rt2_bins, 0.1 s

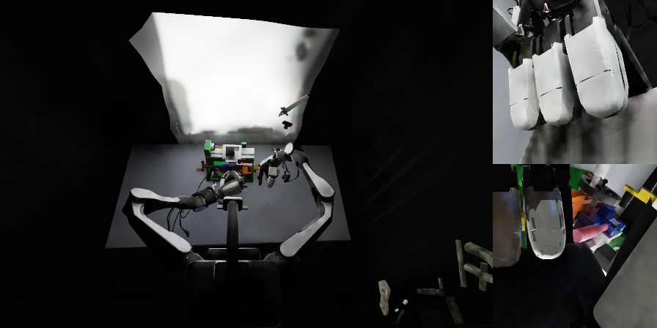R 396 -150 134, -76 62 -21, -50 -35 79, 88, tips 34 133 70, 39 17 79, 26 76 4, 40 74 -8, 53 73 -26. L 440 8 169, 70 -23 -67, -4 -96 28, 18, tips 37 -95 69, 36 -50 71, 20 -73 12, 33 -72 -2, 47 -71 -16. Camera -172 -18 1301, 51 -3 -86, -1 -100 2

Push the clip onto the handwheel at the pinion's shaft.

0 128 128 128 128 128 128 6 128 128 128 128 128 128 128 128 128 128 128 128 128 128 128 128 128 128 128 128 128 255 128 128 128 128 128 128 128 128 128 128 128 128 128 128 128
